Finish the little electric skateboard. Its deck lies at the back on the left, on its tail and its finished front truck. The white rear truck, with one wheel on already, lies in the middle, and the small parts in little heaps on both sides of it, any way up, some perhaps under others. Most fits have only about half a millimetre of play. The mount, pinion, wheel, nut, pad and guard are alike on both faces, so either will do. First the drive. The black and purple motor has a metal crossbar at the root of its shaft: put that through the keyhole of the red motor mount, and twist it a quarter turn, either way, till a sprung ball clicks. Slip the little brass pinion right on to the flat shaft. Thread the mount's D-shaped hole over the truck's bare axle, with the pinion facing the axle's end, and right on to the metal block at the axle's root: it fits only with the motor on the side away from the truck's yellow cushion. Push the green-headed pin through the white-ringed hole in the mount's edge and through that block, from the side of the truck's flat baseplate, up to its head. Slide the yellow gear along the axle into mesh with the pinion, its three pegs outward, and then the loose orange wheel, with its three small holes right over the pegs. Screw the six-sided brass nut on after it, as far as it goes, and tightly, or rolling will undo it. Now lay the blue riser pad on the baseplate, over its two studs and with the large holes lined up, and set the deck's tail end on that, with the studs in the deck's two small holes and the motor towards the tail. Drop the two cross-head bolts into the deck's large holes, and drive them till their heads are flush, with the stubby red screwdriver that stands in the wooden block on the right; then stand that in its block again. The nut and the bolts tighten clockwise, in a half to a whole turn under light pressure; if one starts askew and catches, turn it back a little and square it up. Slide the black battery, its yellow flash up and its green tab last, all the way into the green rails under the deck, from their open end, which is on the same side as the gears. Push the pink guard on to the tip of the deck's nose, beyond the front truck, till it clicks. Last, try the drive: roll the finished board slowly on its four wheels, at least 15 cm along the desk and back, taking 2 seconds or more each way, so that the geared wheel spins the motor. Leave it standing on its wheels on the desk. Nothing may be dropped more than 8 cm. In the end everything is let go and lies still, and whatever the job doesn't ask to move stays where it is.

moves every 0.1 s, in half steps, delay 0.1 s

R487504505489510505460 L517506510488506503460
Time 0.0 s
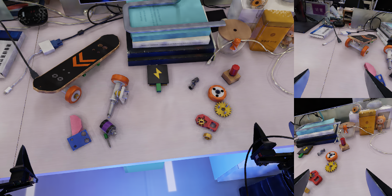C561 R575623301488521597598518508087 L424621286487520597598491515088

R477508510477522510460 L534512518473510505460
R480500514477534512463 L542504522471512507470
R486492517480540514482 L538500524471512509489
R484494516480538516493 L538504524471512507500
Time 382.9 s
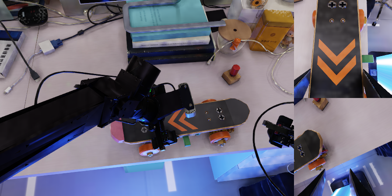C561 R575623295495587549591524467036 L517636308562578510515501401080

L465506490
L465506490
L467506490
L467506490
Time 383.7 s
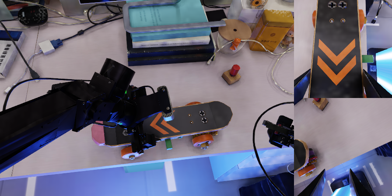C561 R575623295495587549591524467036 L506636306562578510515501401080

L477506494
L485506494
L485506494
L483506494
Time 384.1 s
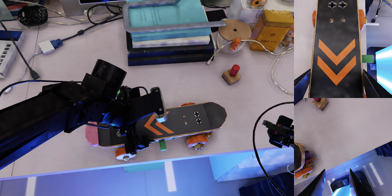C561 R575623295495587549591524467036 L503636305562578510514501401080

L481506494
L481506494
L486506495
L492506497
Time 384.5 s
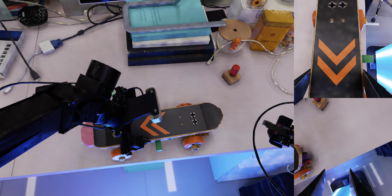C561 R575623295495587549591524467036 L501636305562578509514501401080

L494506497
L494506497
L494506497
L494506497
L494506495
L494506497
L494506497
L494506497
L496506498
L496506496
L494506497
L496504498
L498502500
L498502500500500504514
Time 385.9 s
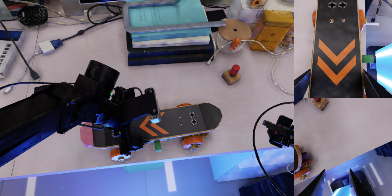C561 R575623295495587549591524467036 L501636305562578509514501401080

L498502500500500504508
L496502500500500502507
L516476500503504488500
L526466503504506482500
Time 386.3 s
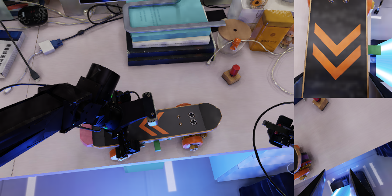C561 R575623295495587549591524467036 L496641304554584509517500401087

L526466503504506482500
L512444499504504484500
L492430497503504490500
L475418493501502494500
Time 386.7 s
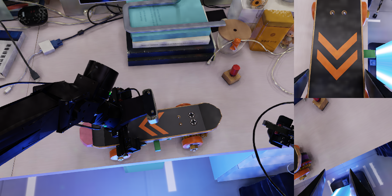C561 R575623295495587549591524467036 L497633305559580511516502401087

L465420488
L459410484
L457402483
L476438483496504498500
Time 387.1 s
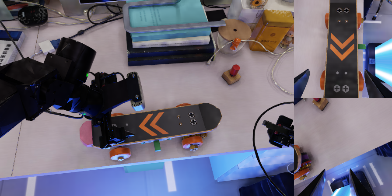C561 R575623295495587549591524467036 L489616305559580512516503401087

L494478485496504498500
L503500490494504497500
L505500494
L505498494
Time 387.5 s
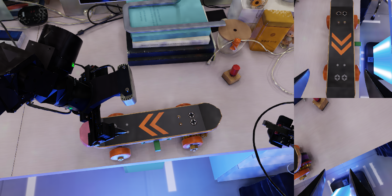C561 R575623295495587549591524467036 L488614303559580510515502401087

L504496496
L502498498
hold
hold
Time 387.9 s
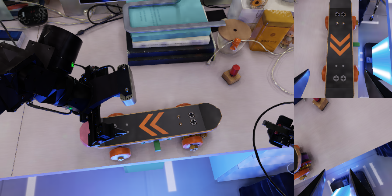C561 R575623295495587549591524467036 L488613303560579509515500401087

hold
hold
hold
hold
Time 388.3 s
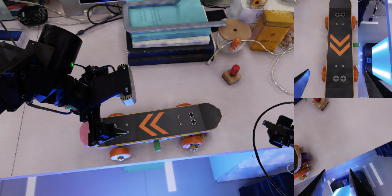C561 R575623295495587549591524467036 L488613303560579509514500401087

hold
hold
hold
hold
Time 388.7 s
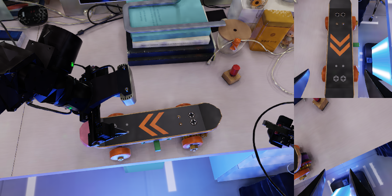C561 R575623295495587549591524467036 L488613303560579509514500401087

hold
hold
hold
hold
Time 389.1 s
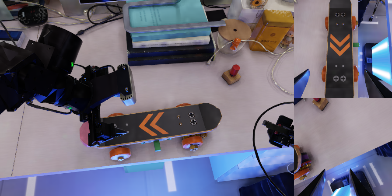C561 R575623295495587549591524467036 L488613303561579509514500401087

done
